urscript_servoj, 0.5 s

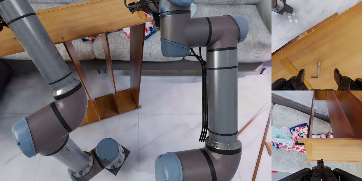R joints 129 -69 30 -100 -79 -9, 441 357 1067, 45 62 -65, -81 59 0, 0. L joints 159 -78 28 -54 -104 47, 119 743 1011, 31 11 -94, -35 94 -1, 69. Camera -77 60 1479, 43 24 -87, 53 -85 2
servoj([2.2597, -1.1956, 0.5317, -1.7510, -1.3747, -0.1517]) # right
rq_move(255) # right
servoj([2.7736, -1.3553, 0.4935, -0.9352, -1.8176, 0.8218]) # left
rq_move(53) # left

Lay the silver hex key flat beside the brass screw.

servoj([2.7321, -1.3894, 0.6196, -1.0400, -1.8082, 0.7798]) # left
rq_move(50) # left
